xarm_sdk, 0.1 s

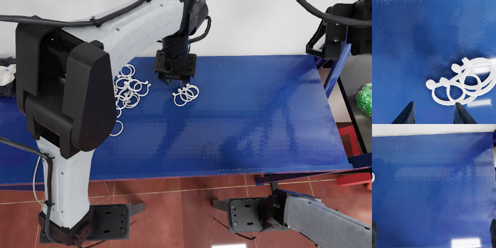R 271 -277 304, 45 0 -89, -2 -100 -1, 98. L 361 -1 62, -3 1 -100, -15 -99 -1, 35. Camera 51 -1 556, 34 -5 -94, -4 -100 3
right.set_servo_cartesian([270.9, -276.5, 303.7, -179.4, -26.8, -1.6])
right.set_gripper_position(850)
left.set_servo_cartesian([360.6, -1.4, 62.2, -179.7, 1.9, -8.7])
left.set_gripper_position(306)

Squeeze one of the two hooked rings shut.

right.set_servo_cartesian([270.8, -276.5, 303.8, -179.4, -26.8, -1.6])
left.set_servo_cartesian([365.7, 26.1, 81.3, -180.2, 0.3, -23.2])
left.set_gripper_position(259)
